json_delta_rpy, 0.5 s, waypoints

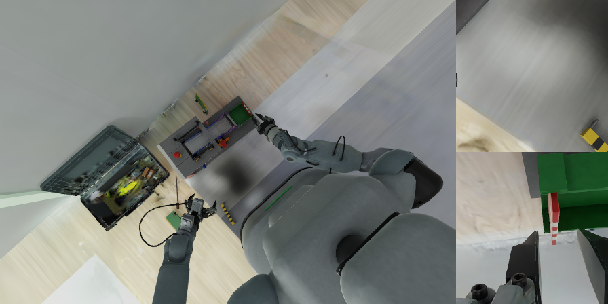R 386 -195 114, 76 -7 -64, 10 100 1, 25. L 260 235 174, 22 -53 -82, -83 -55 13, 101. Camera 294 68 1283, 4 -4 -100, -68 -74 0

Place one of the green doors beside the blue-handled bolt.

{"right": {"position": {"x": 0.0, "y": 0.1, "z": 0.0}, "grip": 0.26}, "left": {"position": {"x": 1.3, "y": 186.4, "z": -56.0}, "rotation": {"roll": 17.1, "pitch": 2.6, "yaw": -29.2}}}
